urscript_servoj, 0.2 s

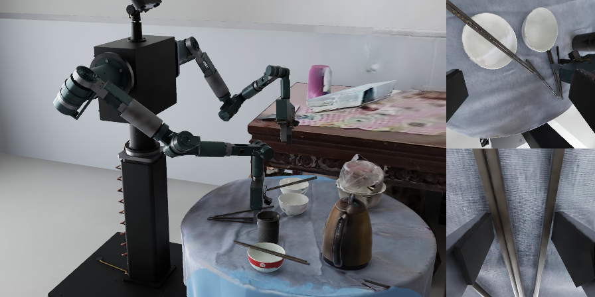R joints -41 106 36 -36 30 80 31, 470 0 19, 1 1 -100, 22 -98 -1, 47. L joints -115 -70 115 -111 -49 98 -41, 506 281 239, 17 -45 -88, -5 -89 45, 80. Camera 943 -1677 929, -32 88 -34, 94 34 0
servoj([-0.7156, 1.8577, 0.6298, -0.6237, 0.5315, 1.3920, 0.5443]) # right
rq_move(104) # right
servoj([-2.0078, -1.2290, 2.0123, -1.9395, -0.8469, 1.7066, -0.7212]) # left
rq_move(0) # left

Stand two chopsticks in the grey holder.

servoj([-0.7184, 1.8604, 0.6314, -0.6150, 0.5318, 1.3927, 0.5406]) # right
rq_move(248) # right
